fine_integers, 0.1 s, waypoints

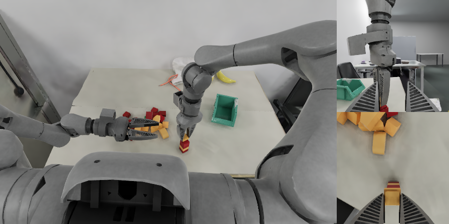R 421 -114 110, 1 1 -100, 53 -84 -1, 28. L 382 17 200, -1 -100 1, -100 1 -1, 51. Camera -86 -37 821, 67 0 -74, 4 -100 3
42062,-11399,10980,-30089,-8725,-177,2845,38191,1662,19978,11864,-12210,12118,5121

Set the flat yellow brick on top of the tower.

41831,-11745,10535,-30152,-8714,-53,0,38204,1680,19919,11889,-12273,12165,5181
